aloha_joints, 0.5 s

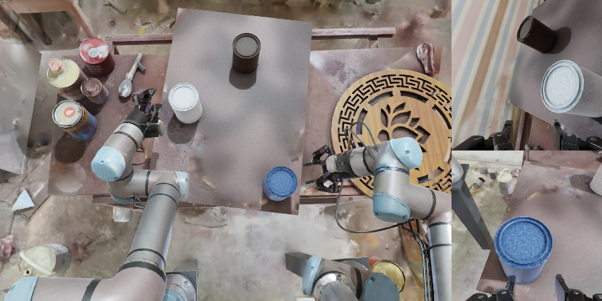R joints 72 -110 127 -98 -61 69, 361 -149 209, 2 50 -86, 100 1 2, 50. L joints 84 -79 127 -195 -102 -103, 621 316 238, 80 -29 -53, -58 -17 -79, 50. Camera 214 160 1171, 24 -6 -97, -7 -100 4
[1.461, -1.384, 2.220, -3.411, -1.784, -1.794, 0.57, 1.249, -1.911, 2.212, -1.709, -1.060, 1.208, 0.57]

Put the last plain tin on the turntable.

[1.461, -1.384, 2.220, -3.411, -1.784, -1.794, 0.57, 1.241, -1.926, 2.221, -1.677, -1.067, 1.207, 0.57]
